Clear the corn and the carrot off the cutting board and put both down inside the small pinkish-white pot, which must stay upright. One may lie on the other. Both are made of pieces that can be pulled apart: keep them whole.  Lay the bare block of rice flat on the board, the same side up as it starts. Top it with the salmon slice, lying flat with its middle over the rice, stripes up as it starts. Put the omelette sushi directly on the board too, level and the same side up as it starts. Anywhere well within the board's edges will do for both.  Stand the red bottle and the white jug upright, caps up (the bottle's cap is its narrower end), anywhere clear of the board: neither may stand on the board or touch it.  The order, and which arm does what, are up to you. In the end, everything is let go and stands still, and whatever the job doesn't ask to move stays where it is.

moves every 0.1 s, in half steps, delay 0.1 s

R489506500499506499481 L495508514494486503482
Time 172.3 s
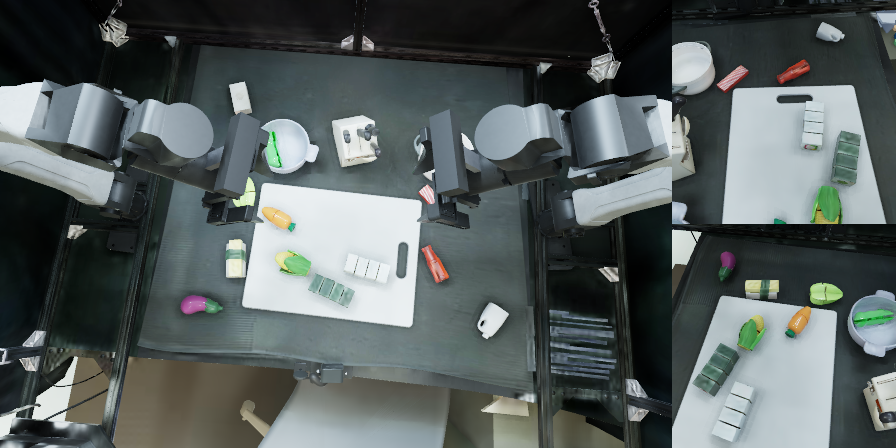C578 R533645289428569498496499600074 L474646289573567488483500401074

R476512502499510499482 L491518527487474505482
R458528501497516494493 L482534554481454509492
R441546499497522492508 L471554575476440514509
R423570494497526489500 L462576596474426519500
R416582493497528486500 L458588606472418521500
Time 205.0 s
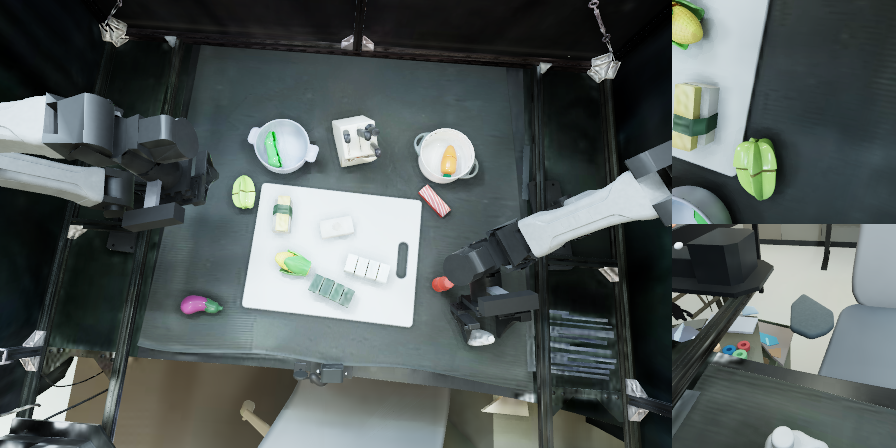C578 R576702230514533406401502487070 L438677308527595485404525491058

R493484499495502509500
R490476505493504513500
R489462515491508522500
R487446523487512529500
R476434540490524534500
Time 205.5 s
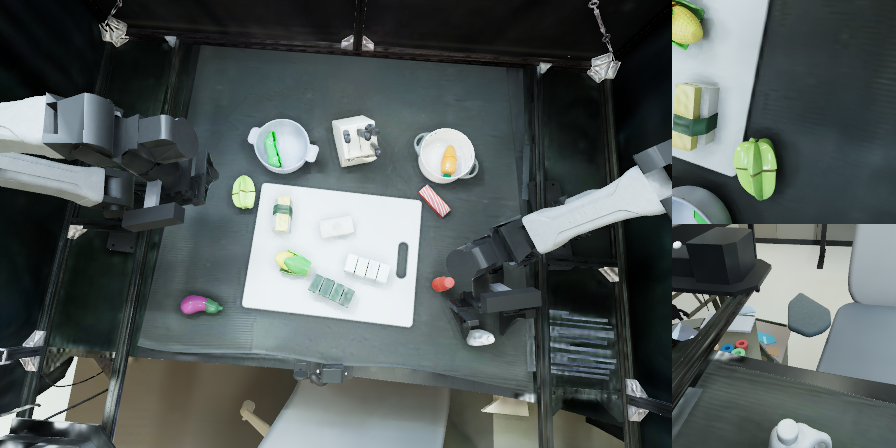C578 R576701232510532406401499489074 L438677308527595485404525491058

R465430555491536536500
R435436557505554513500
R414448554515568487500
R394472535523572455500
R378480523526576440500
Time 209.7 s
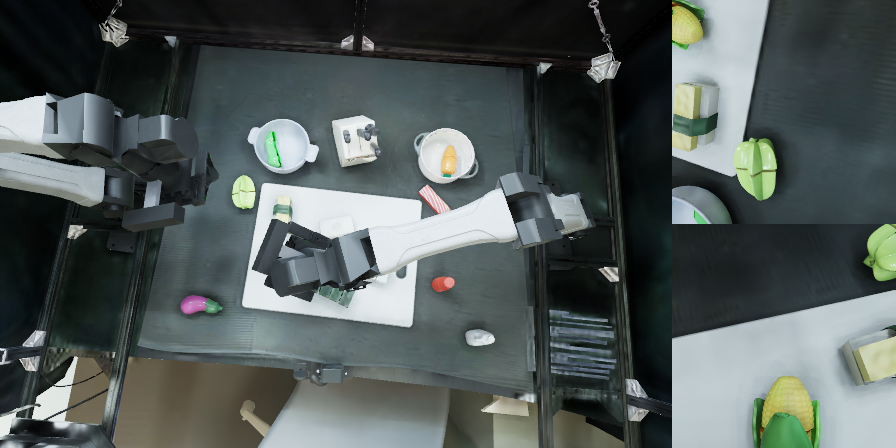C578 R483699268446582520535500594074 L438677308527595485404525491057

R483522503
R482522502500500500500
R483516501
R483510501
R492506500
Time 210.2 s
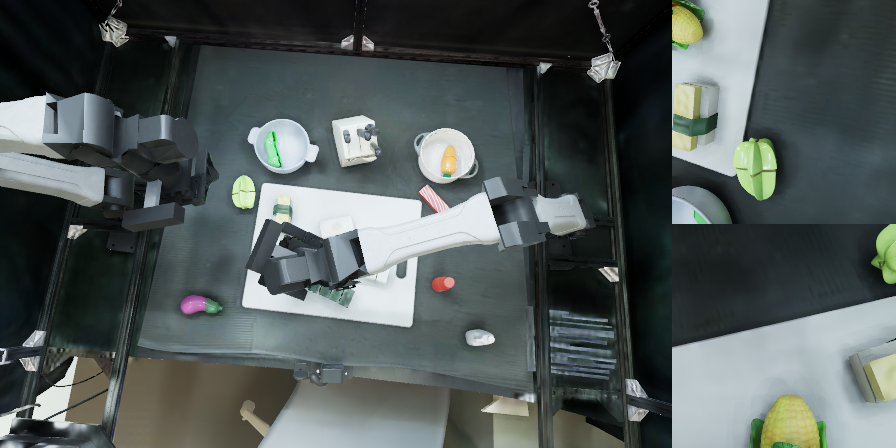C578 R480704269447582520536500593074 L438677308527595485404525491057

R493502499
R496502499
R494502497
R497502497
R497502497
R497502497
R497502497
R497502497
R497502497
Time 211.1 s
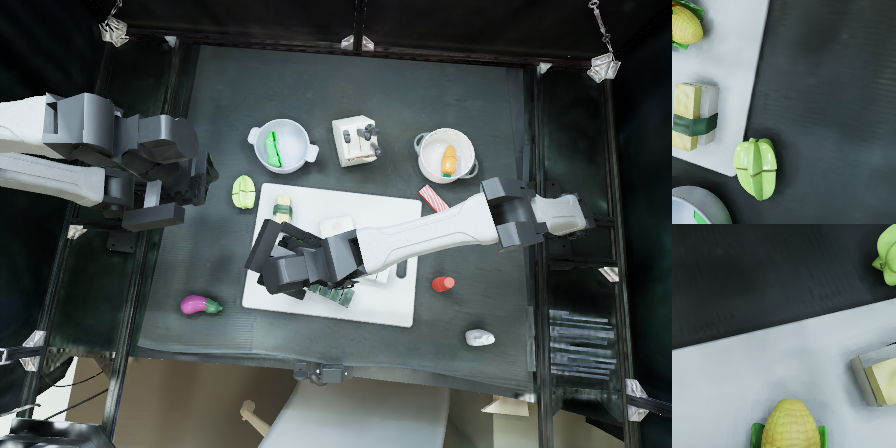C578 R479704269447582520536500593074 L438677308527595485404525491057

hold
hold
hold
hold
hold
R501500501500500500460
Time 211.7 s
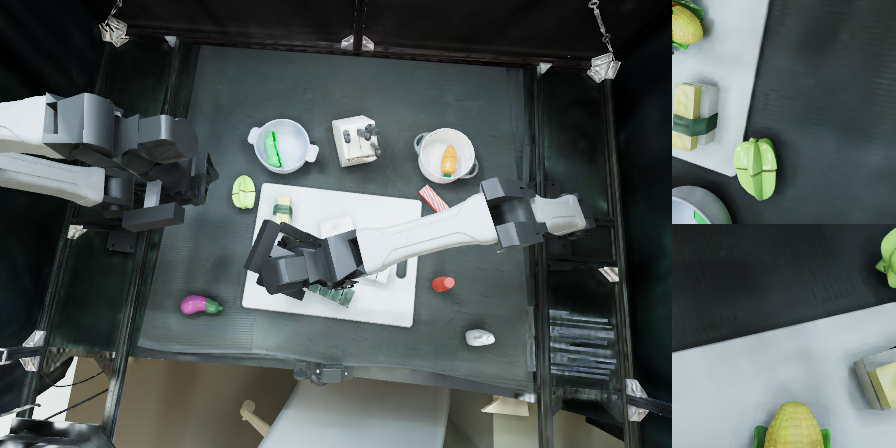C578 R479704269446582520535500594074 L438677308527595485404525491057

R501500501500500500460
R501500501500502500467
R503502500500502500484
R503502500500502500484
R503502500500502500484
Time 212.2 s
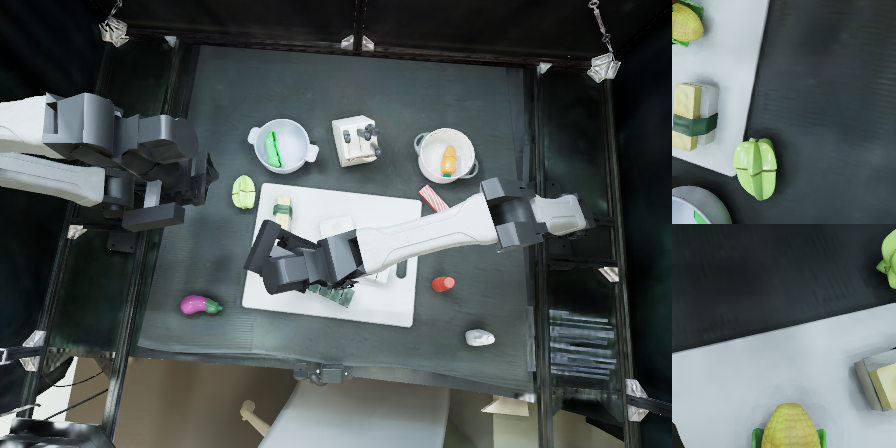C578 R479704269446582520535500594044 L438677308527595485404525491057

R503490500
R501478501500500503490
R511450505497504506490
R520426508495508509490
R560408523493516507490
R593390538492522506490
R621388552490530505490
R627394561490534505490
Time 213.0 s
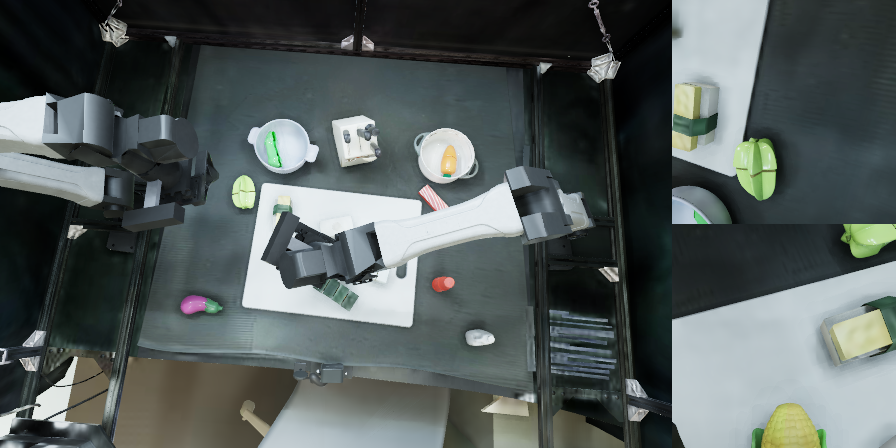C578 R490699272450584521540501592044 L438677308527595485404525491057

R635412566492536503490
R644434569493538502490
R645446576494540503490
R640448582495544506490
R629444596493552513490
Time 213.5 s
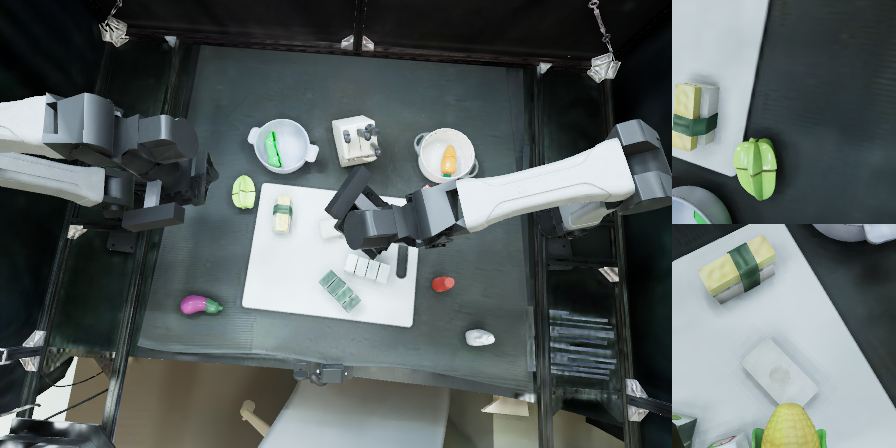C578 R521688286457586527560505580044 L438677308527595485404525491057

R620442606494558519490
R614444618495564523490
R610448622497568524490
R606456624498574523490
R607462622499576521490
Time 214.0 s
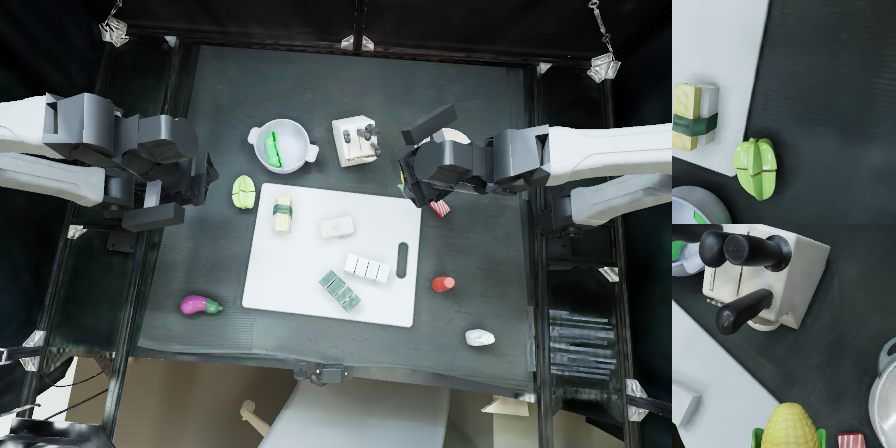C578 R542681307460583539584516552044 L438677308527595485404525491057

R598494608499568507490
R591524596496558493490
R563556562491538478490
R541576533488522466490
R521576506488510466490
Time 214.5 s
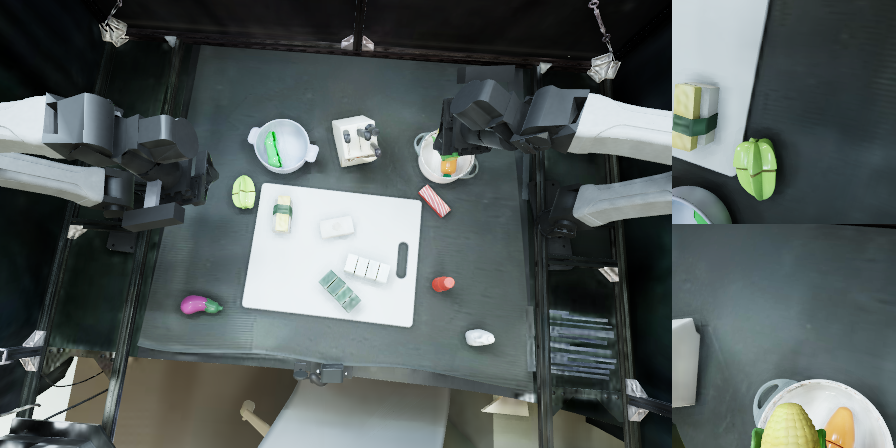C578 R558686328481585549598514514044 L438677308527595485404525491057

R513562498489504471490
R508536500494504480490
R504520501497502486490
R500506503500502492490
R497498506501502496490
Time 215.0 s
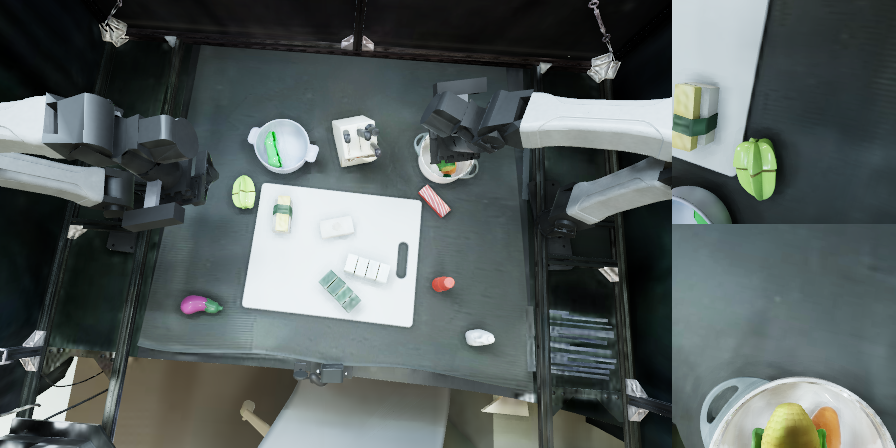C578 R560697328495591542599499513044 L438677308527595485404525491057

R499496501
R500494500
R501494501
R501494501
R501494501
R501494499
R503494500
R503494500
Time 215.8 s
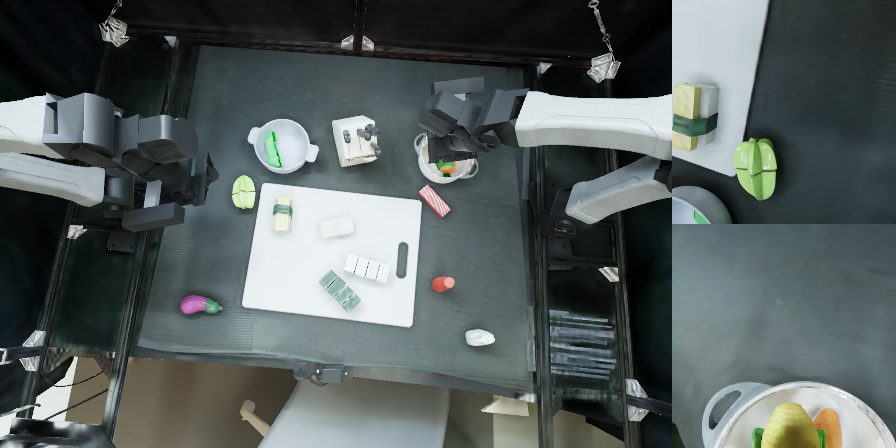C578 R560698328496591542599499512044 L438677308527595485404525491057

R503494500
R500496500
R499496501
R496496502
R496496502
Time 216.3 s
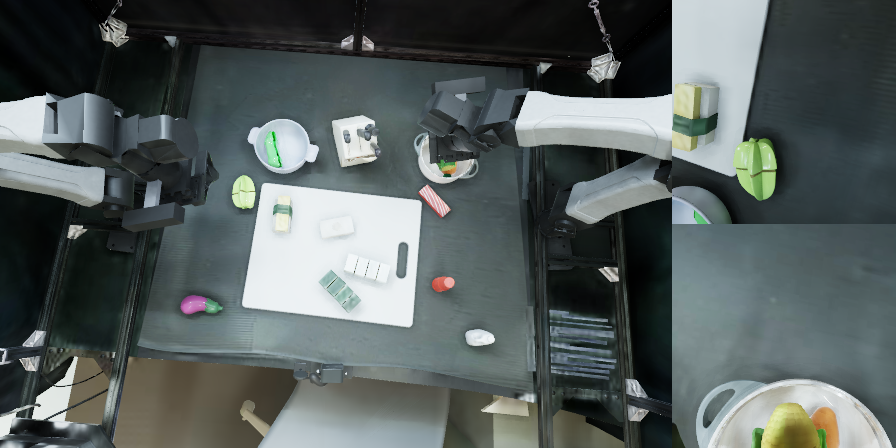C578 R560697328497591542599497512044 L438677308527595485404525491057

R496496502
R496498502
R496498502
R496498502
R496498502500500500514
R496498502500500500514
R499498501500500500512
hold
R506496497500500503500
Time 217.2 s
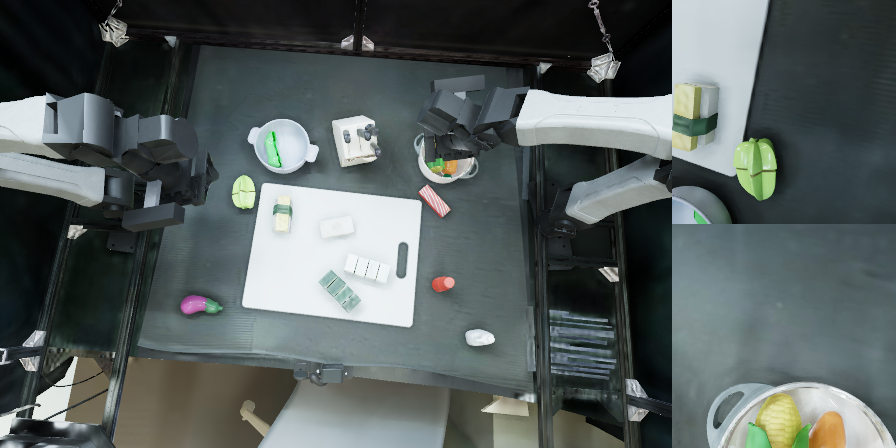C578 R559696328496590543599498512057 L438677308527595485404525491057

R507486498503500506500
R507462498508500515500
R508436497511500527500
R537426472518486519500
R566432450521474504500
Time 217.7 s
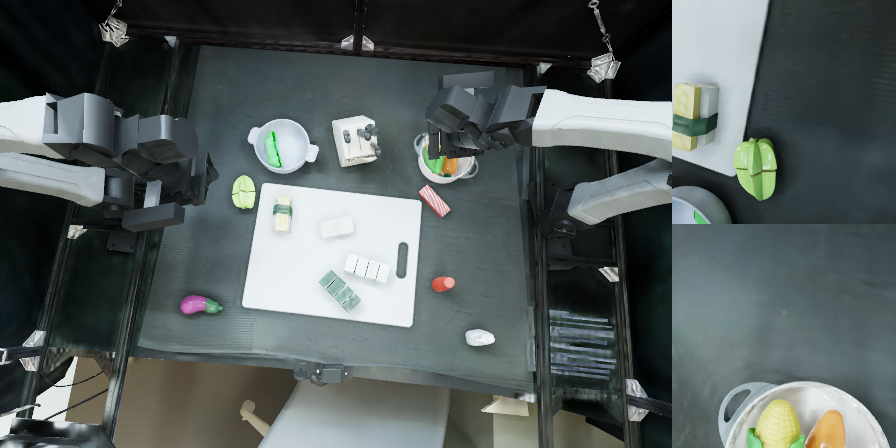C578 R559690328489588547599507512057 L438677308527595485404525491057

R581470417519452477500
R583506402516438457500
R577534403515432443500
R573542413516430439500
R564534434518440446500
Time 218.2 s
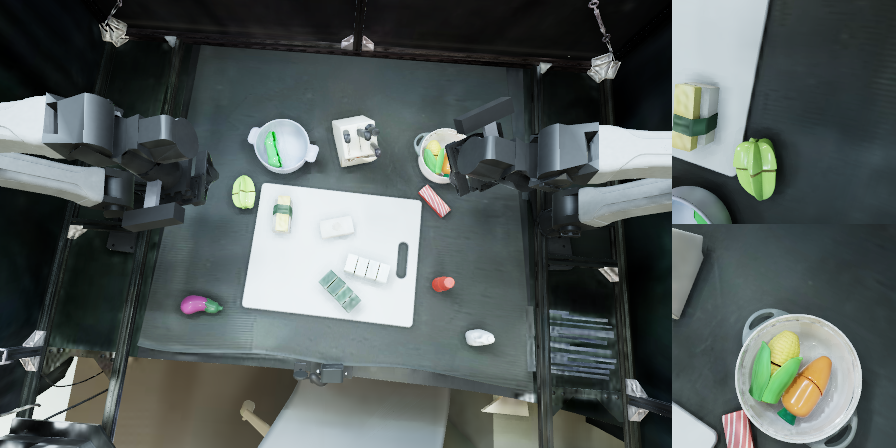C578 R568684308479584550585491551057 L438677308527595485404525491057

R554530451517448453500
R544526473514462461500
R538520483512472470500
R528514496508484480500
R523512502507490487500
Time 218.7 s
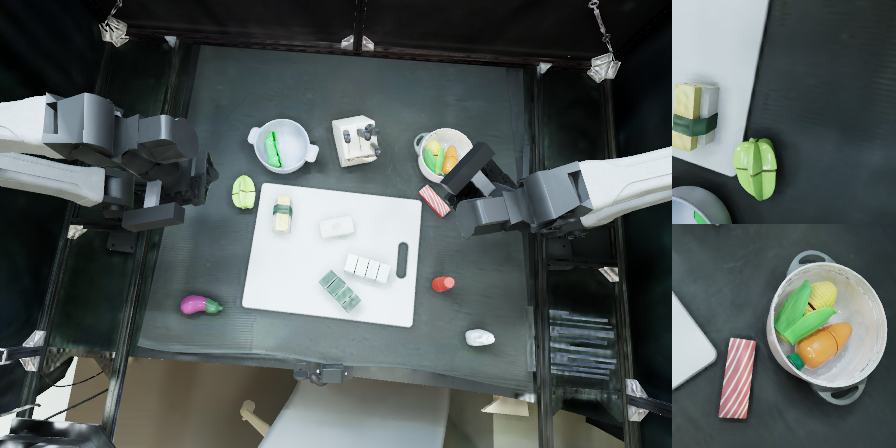C578 R572687300482584551566472570057 L438677308527595485404525491057

R520510505504496490500
R519510506503496491500
R517510505503498491500
R517510505503498491500
R514508505503498494500
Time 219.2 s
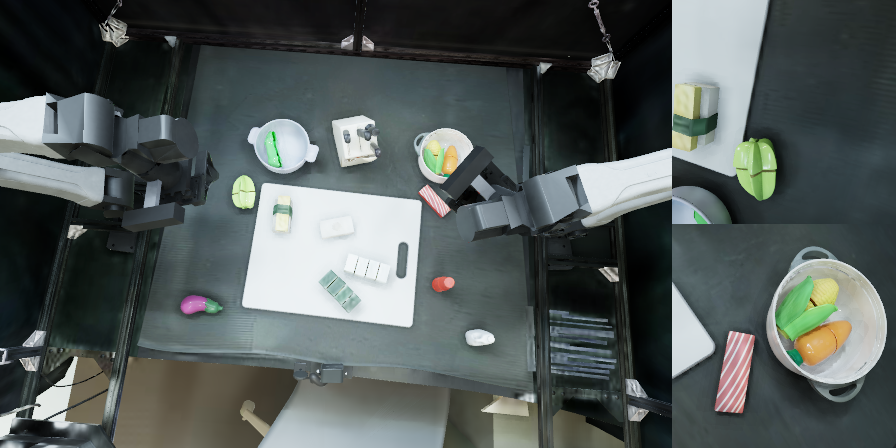C578 R574688300483584552564469571057 L438677308527595485404525491057

R509504503
R504502501
hold
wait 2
R480498498496502519489
R460498496493502534489
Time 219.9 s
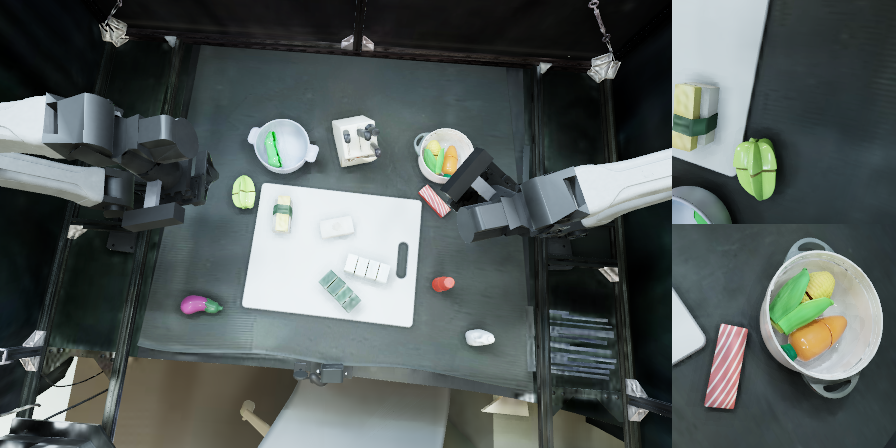C578 R575689300484584553562467571053 L438677308527595485404525491057

R442492498489504558500
R426484497486508577500
R419478501485510592500
R415474506482512601500
R420478510483512597500
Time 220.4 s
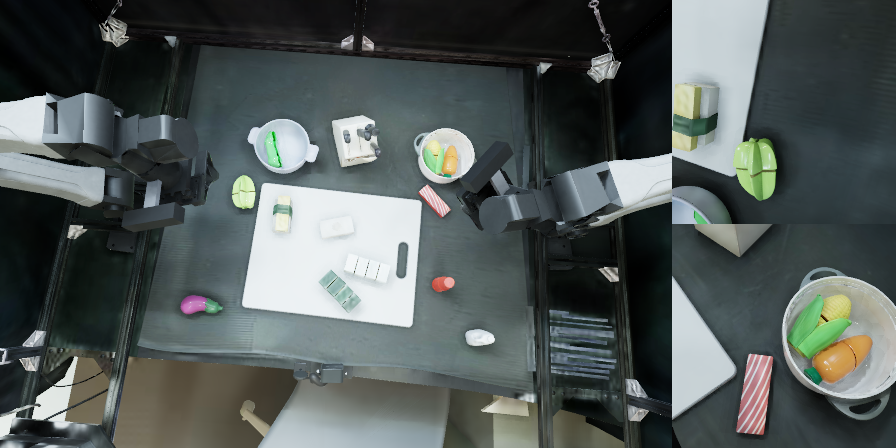C578 R570690300457576548570495571046 L438677308527595485404525491057

R421480511486512591500
R435496508492510558500
R452510507495508531500
R452516507499508501500
R452526510501508482500
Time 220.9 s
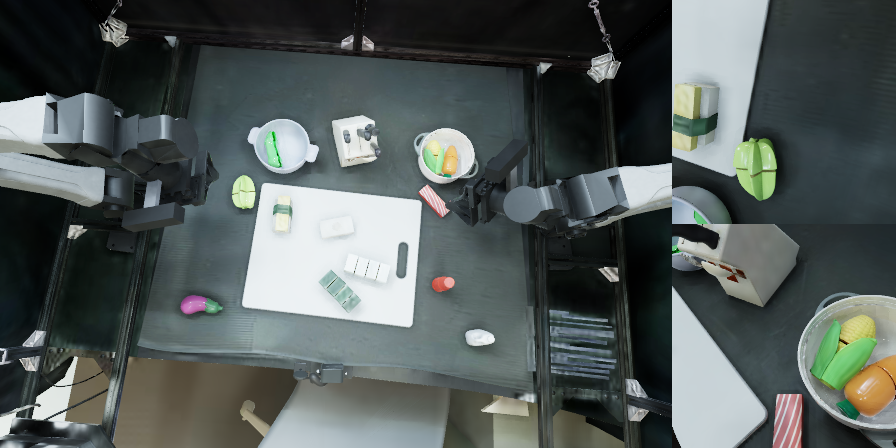C578 R562694302436560548571522567046 L438677308527595485404525491057

R459530508500506473500
R458518504499506480500
R459504503498504493500
R465506500497502494500
R472506501498502496500
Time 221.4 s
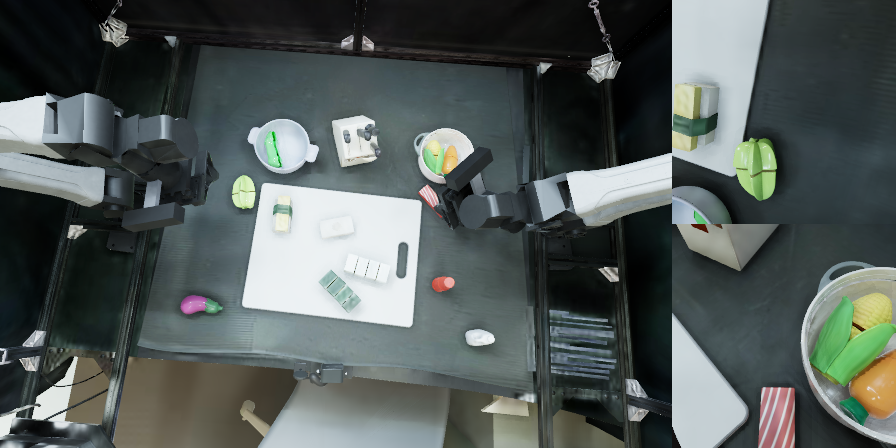C578 R560704303454572551576503565046 L438677308527595485404525491057

R475504501497502497500
R473500500497502500500
R472496501
R476496499
R479496499497502506500
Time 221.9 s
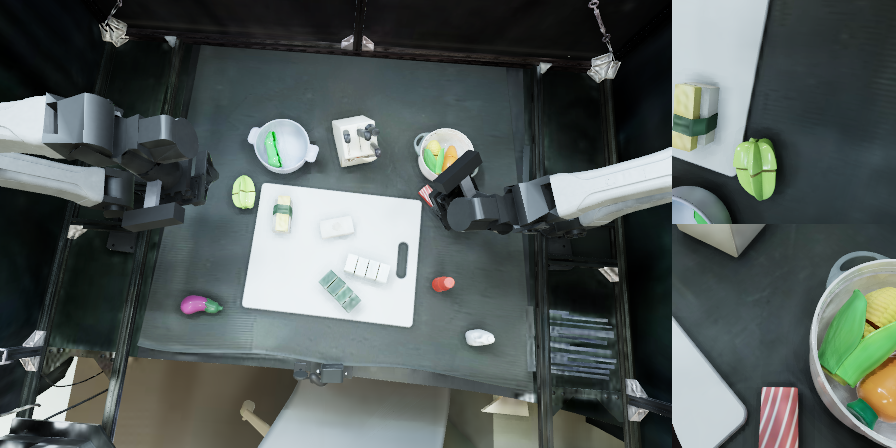C578 R560706303458575551576497565046 L438677308527595485404525491057

R479496499497504506500
R479496499497504506500
R480496501497504506500
R480496501497504506500
R480496501496504507500
R480496501496504507500
R480496501496504507500
R479496499496504507500
R480496501496504507500
R480496501496504507500
R480496501496504507500
R480492501496504507500
R480486501496504507500
R480488501496502507500
R480488501496504507500
R480492501496504507500
R479494499496504507500
R480494501496504507500
R480494501496504507500
R479494499496504507500
R480494501496504507500
R480494501496504507500
R480494501496502507500
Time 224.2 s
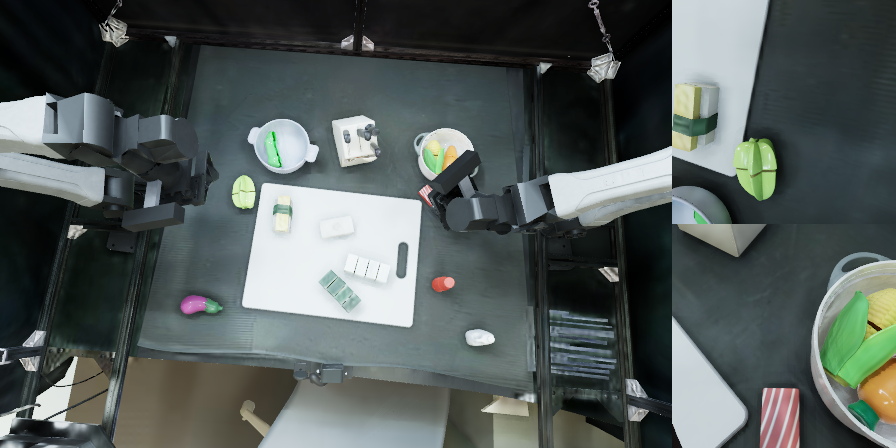C578 R559706303459575552576497565045 L438677308527595485404525491057

R483494498497502506500
R487494496
R491496495
R496496496
hold
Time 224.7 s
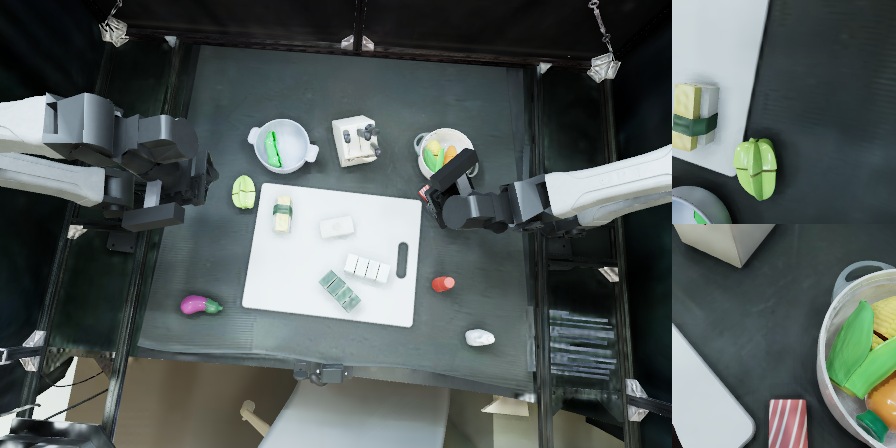C578 R557706304458574552577499564045 L438677308527595485404525491057

hold
hold
R501500499500498500462
R503500500500500500462
R503500500500500500475
R503500500500500500486
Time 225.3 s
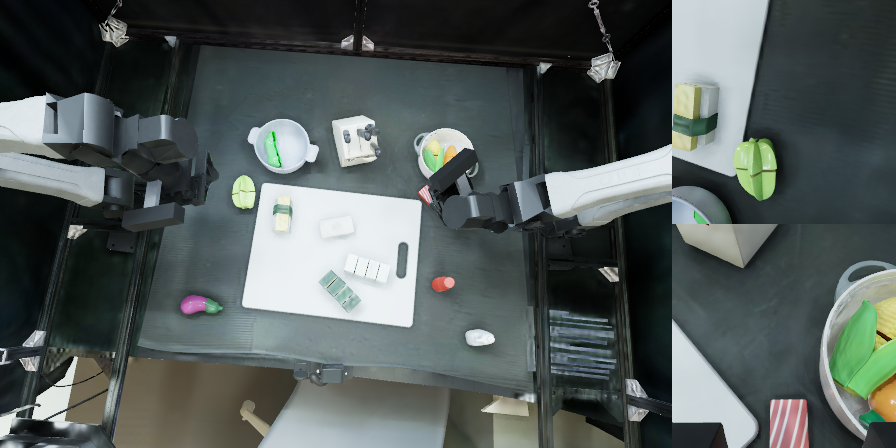C578 R557706304457575551577500564023 L438677308527595485404525491057

R504500501500500500486
R504500501500500500486
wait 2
R504502501
R504504501
R504504501
